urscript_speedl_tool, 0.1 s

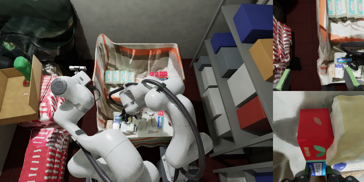R -109 1314 467, -56 83 -8, 5 -7 -100, 28. L -291 848 477, -1 88 47, 100 0 2, 91. Camera 1240, 1 88 48, 100 -1 0

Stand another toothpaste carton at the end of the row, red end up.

speedl(in_tool([-0.006, -0.009, -0.015, 0.02, -0.01, 0.02]), a=5) # right
rq_move(255) # right
speedl(in_tool([0.000, 0.000, 0.000, 0.00, 0.00, 0.00]), a=5) # left
rq_move(0) # left
